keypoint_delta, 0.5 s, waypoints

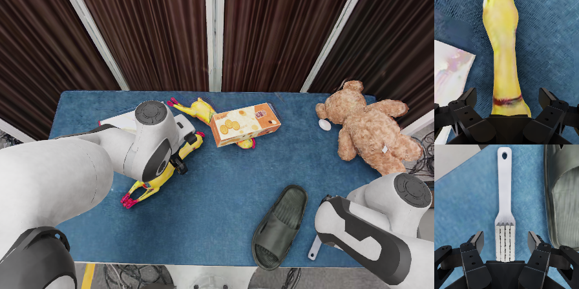R 351 822 98, -3 100 -3, -85 -1 53, 61. L -143 852 283, 0 100 0, 65 0 -76, 85. Camera 890, 0 93 37, 100 0 0

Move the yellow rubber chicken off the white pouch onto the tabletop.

R500453499501500498501501498 L500508501473500531525500470
